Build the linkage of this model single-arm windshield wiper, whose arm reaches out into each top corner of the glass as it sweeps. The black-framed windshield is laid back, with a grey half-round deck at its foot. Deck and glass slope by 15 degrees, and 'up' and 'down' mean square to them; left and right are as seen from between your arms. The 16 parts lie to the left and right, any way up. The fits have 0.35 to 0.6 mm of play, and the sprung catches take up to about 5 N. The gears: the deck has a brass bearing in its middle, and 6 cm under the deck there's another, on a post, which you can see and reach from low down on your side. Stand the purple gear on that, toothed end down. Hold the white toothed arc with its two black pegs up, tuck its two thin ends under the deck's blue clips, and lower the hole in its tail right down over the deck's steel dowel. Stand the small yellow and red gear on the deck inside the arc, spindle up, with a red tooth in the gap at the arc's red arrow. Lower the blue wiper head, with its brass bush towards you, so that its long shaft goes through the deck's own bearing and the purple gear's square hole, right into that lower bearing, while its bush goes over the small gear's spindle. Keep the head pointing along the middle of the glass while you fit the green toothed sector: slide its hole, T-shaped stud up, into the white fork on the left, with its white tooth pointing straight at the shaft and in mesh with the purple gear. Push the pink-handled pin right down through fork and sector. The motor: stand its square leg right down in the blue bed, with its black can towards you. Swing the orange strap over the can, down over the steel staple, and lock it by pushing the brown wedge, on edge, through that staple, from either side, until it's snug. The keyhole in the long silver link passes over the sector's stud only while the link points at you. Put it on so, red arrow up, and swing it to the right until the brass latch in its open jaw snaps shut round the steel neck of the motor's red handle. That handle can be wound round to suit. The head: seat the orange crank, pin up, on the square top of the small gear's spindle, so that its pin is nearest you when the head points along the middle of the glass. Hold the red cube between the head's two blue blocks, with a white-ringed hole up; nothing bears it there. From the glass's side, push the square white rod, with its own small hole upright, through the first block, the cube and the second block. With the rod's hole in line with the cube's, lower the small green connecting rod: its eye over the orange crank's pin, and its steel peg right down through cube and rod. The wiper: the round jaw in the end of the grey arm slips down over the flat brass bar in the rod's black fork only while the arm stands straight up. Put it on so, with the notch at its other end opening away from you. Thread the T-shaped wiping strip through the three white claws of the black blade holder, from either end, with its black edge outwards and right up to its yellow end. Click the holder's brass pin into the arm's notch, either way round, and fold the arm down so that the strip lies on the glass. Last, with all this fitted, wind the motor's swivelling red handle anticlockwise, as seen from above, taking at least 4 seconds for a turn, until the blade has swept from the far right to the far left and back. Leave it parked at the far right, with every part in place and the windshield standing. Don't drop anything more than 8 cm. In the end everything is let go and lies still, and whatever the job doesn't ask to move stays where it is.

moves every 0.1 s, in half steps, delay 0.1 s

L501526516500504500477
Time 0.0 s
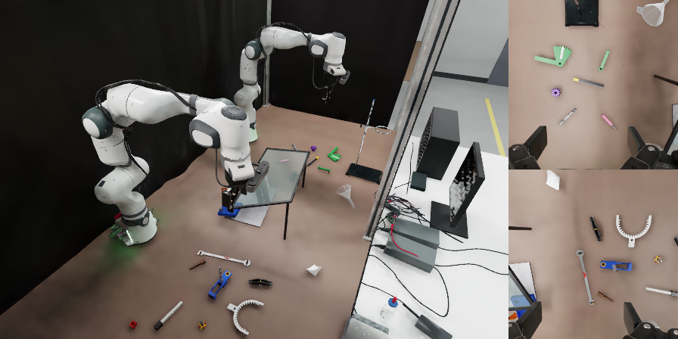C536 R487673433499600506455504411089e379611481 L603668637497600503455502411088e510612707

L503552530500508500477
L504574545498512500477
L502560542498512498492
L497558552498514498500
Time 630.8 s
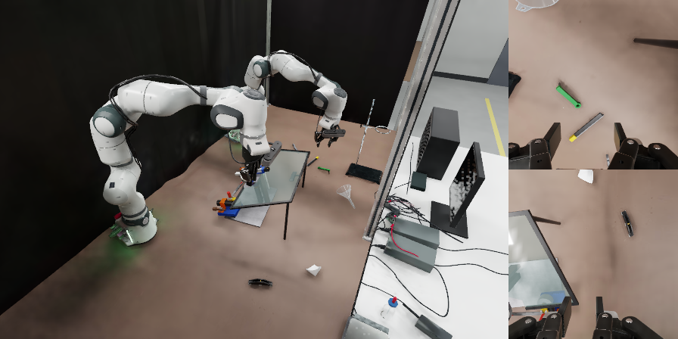C536 R499675465497600503455501411030e383612485 L602724607493598518401495487062e524628679

R507548444505500494500 L530552499500470498500
R507552442504502496500 L532556501500466498500
R508558434507502495500 L533560507502462498500
R509546449507502495500 L528550501502470498500
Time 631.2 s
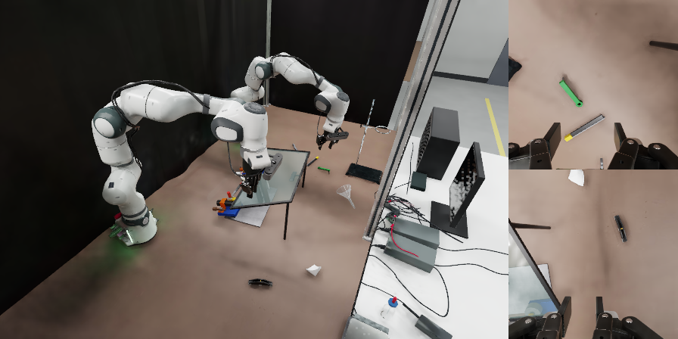C536 R499683456497600503456501410030e385612484 L605730610491598518404496473062e526630678

R507550444505502494500 L528554503502470498500
R507554442505500494500 L528560503502466496500
R508562436505500494500 L530566505502462496500
R507548448504500496500 L524556500500470496500
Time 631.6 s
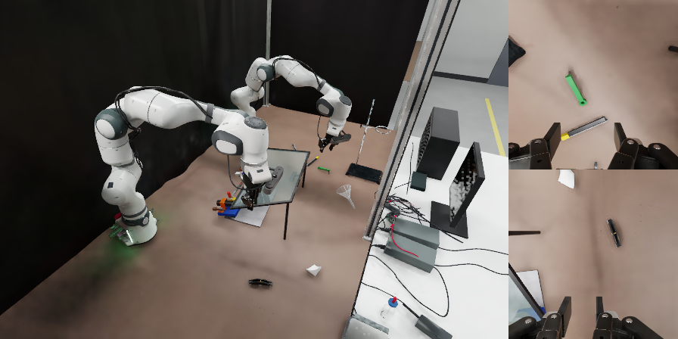C536 R500691448497600503456502410030e388613483 L609736614489598519408497460062e529633677

R507552444504502496500 L526560502500470498500
R509554443505502494500 L526562504502468498500
R510562435505502494500 L529568509502462496500
R507548448505502494500 L526558502502470496500
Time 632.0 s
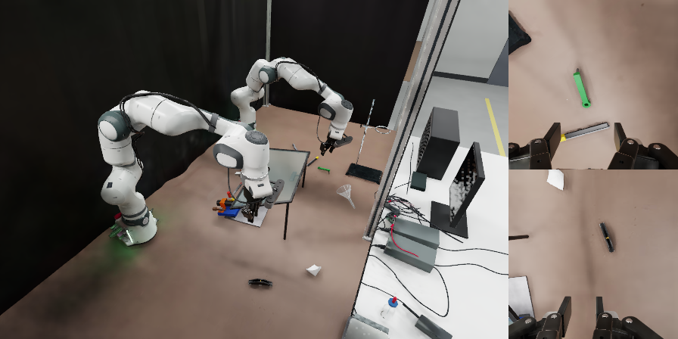C536 R500699440496600504456502410030e391615481 L611744618486597518415498448062e531635676

R507550444505502494500 L520562500502476496500
R509548447505500494500 L514562495500480498500
R509548447505500494500 L511560495500482498500
R507544448505502494500 L511556495500482498500
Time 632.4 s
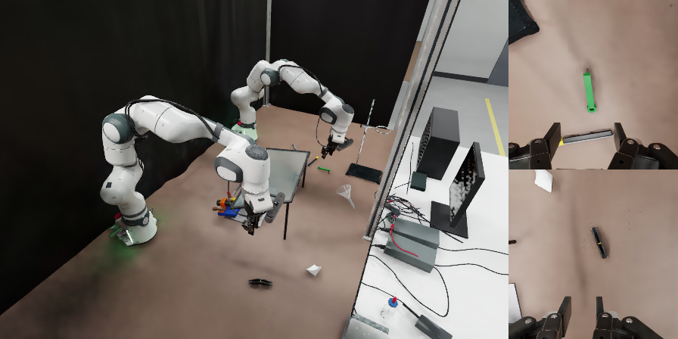C536 R501707432496600504456502410030e395617480 L613751621485597518421499439062e533638675

R508534459503502494500 L511546493500484496500
R507518472503502494500 L509542491500488496500
R507506485503502494500 L505540488500492498500
R507498493503502494500 L503538486500492498500
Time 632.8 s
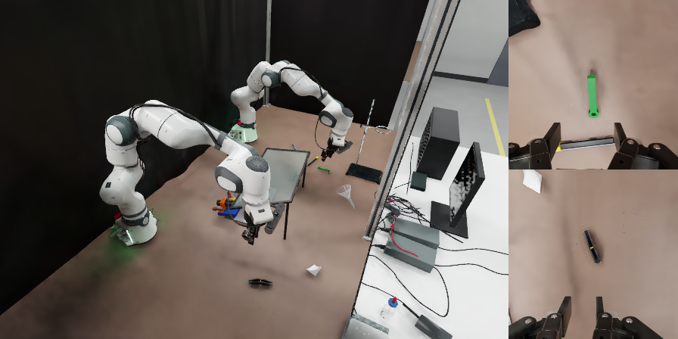C536 R501712427496600504456502410030e398618478 L614757623485597518423500436062e534639675

R507496493505502494500 L505538486500494498500
R507496493505502494500 L505538484500494498500
R507496493503502494500 L505536484500494498500
R505496490 L503536484498494498500
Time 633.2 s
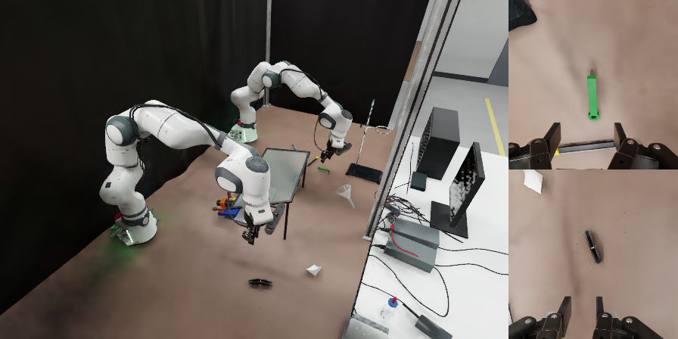C536 R501712427497600505455503411030e398618478 L613760623484597518424500436062e535640674

R503498494 L503532484498494498500
L503526484498494498500
L505520484500494498500
L506518482
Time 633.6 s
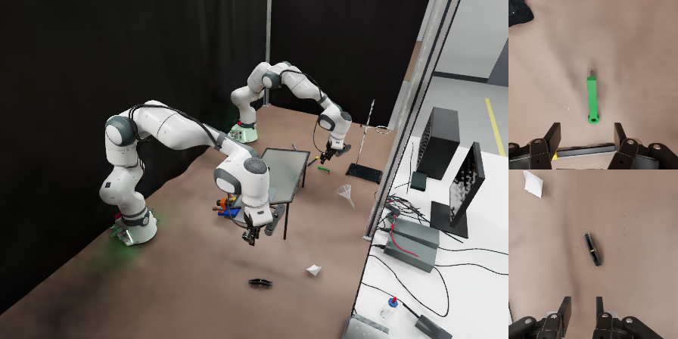C536 R501712426498600505455504411030e398618478 L613762624484597518424500435062e535641674

L508516481
L508516483
L508514483
L507510485
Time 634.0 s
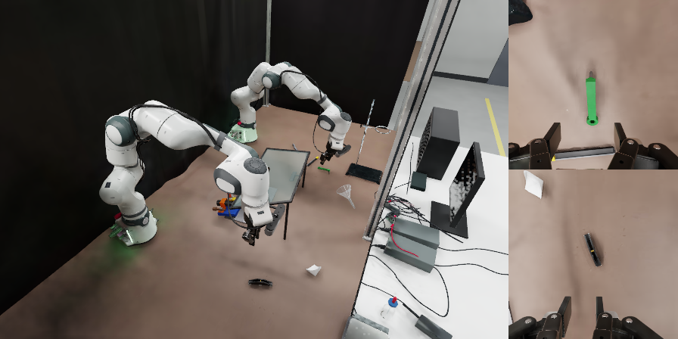C536 R502712426498600505455504411030e398618478 L613763623484597517425499434062e535641673

L509506489
L507500493
L504498498
L502496502
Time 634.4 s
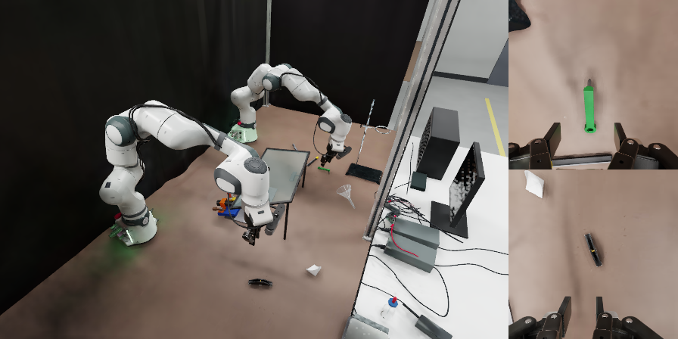C536 R502712426498600505455504411030e398618478 L614765621485597517425500433062e536643672

L497496506
L495496506
L494498503
L494498503
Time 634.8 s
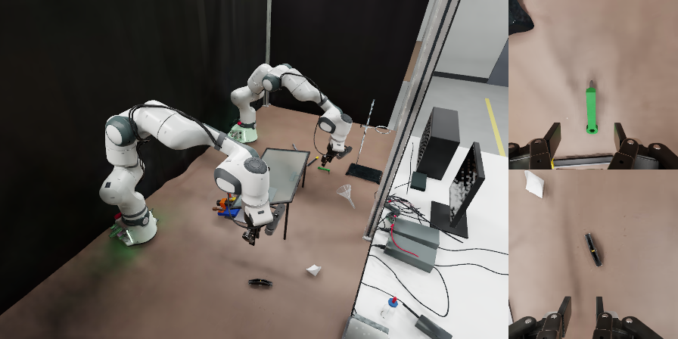C536 R502712426498600505455504411030e398618478 L614765621486597517426501433062e536644671

L496498502
L496498502
L496498502
L498498500
L498498500
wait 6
L494514501
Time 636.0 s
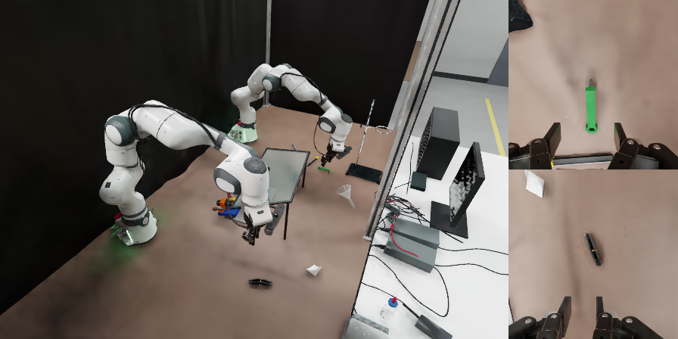C536 R501712426499600505455504411030e398618478 L614765622485597518426501433062e536644671

L492528503
L492536503
L492542503
L496544502
L500542500
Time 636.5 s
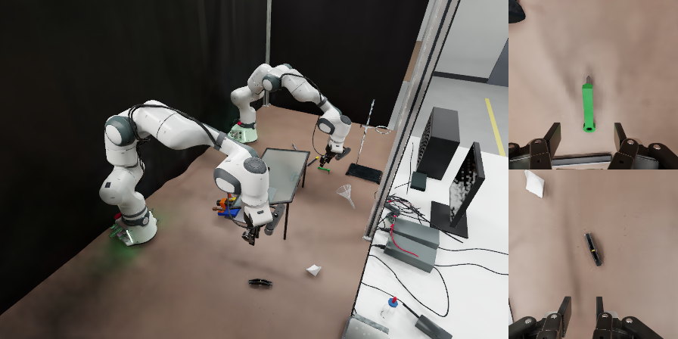C536 R501712426499600505455504411030e398618478 L612767622484597518426500433062e536644671

L502540500
L504536500
L504532498
L504532498
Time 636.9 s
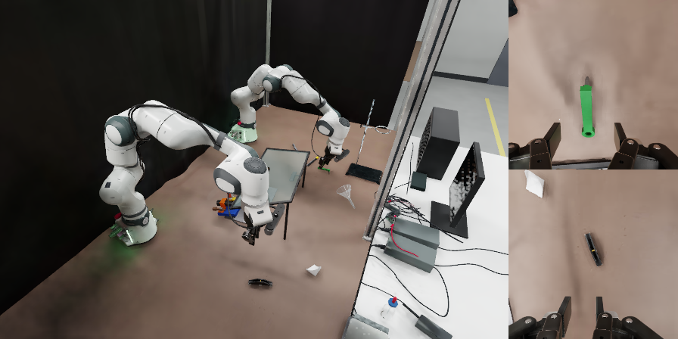C536 R501712426499600505455504411030e398618478 L612771623484597518426500433062e536645671

L504534498
L504532498
L504528498
L504522498
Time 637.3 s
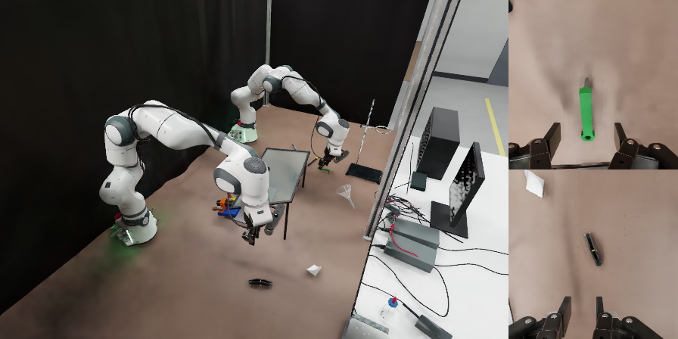C536 R501712426499600505455504411030e398618478 L611773623484597518426500433062e536645670

L504518496
L504516496
L504516496
L504516498
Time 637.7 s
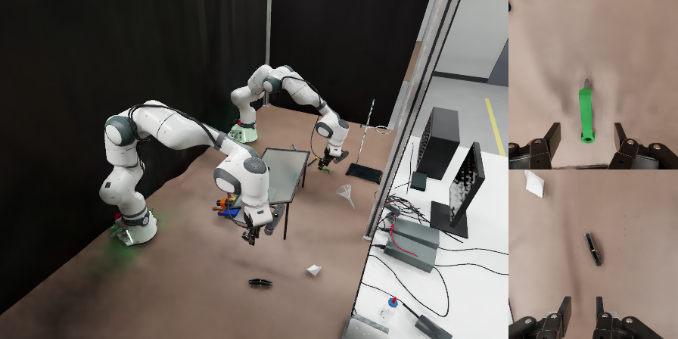C536 R501712426499600505455504411030e398618478 L611774623484597518426500433062e536646670

L504512498
L502508500
hold
hold
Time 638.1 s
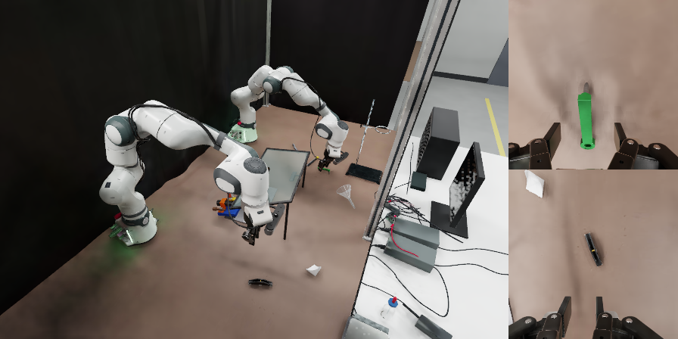C536 R501712426499600505455504411030e398618478 L612776623485597518426501433062e537647670

L502496498
L502496498
L502496498
L500496498
